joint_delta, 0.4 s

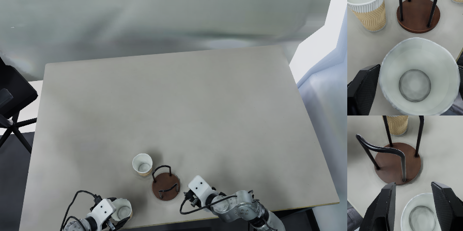R joints -47 -41 15 -29 109 77 -51, 276 -38 126, 55 52 -65, 69 -72 1, 33. L joints 8 70 24 -24 -42 39 -59, 238 190 114, 43 -64 -64, -82 -57 0, 71. Camera 71 17 1042, 47 -3 -88, -9 -100 -2

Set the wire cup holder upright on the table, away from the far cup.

R465463597479546384441499 L500500500500500500500498
